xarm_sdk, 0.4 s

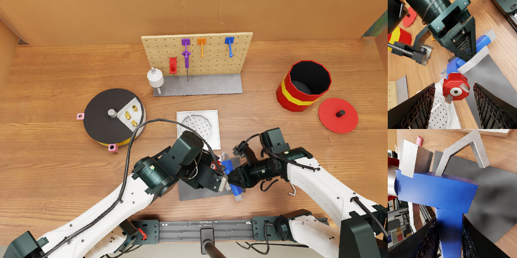R 155 -89 63, -12 72 -69, 38 -61 -70, 28. L 184 -25 134, 14 -65 -75, -84 32 -43, 57. Camera 68 26 801, 34 0 -94, -3 -100 -1
right.set_servo_cartesian([154.6, -89.2, 62.6, -134.7, -11.6, 20.5])
right.set_gripper_position(244)
left.set_servo_cartesian([183.9, -24.7, 134.5, -149.9, -30.1, -127.1])
left.set_gripper_position(495)

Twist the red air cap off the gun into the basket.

right.set_servo_cartesian([154.5, -89.2, 62.6, -134.7, -11.7, 20.5])
right.set_gripper_position(0)
left.set_servo_cartesian([183.6, -26.4, 125.8, -150.5, -30.2, -126.5])
left.set_gripper_position(490)
